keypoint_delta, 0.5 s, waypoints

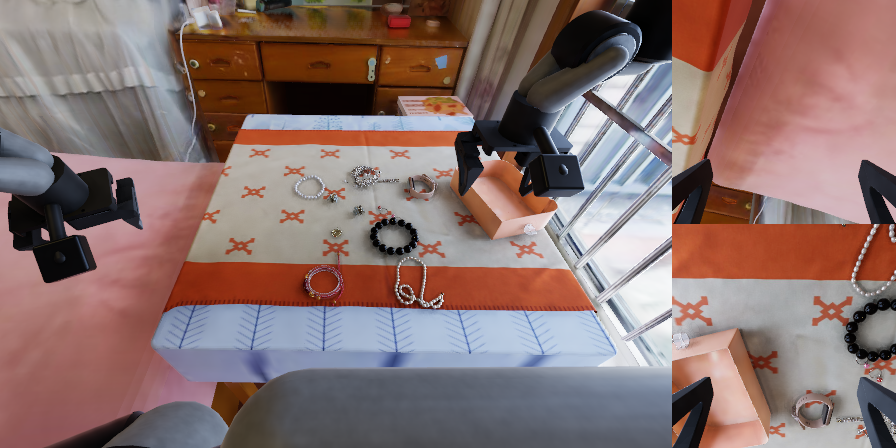R 236 289 347, 0 100 0, -100 0 0, 89. L -340 332 295, -10 97 23, -90 1 -44, 89. Base. Camera 438, 0 73 69, 100 0 0

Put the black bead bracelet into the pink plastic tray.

R500500500500500500500500500 L500500500500500500500500500 B525501500
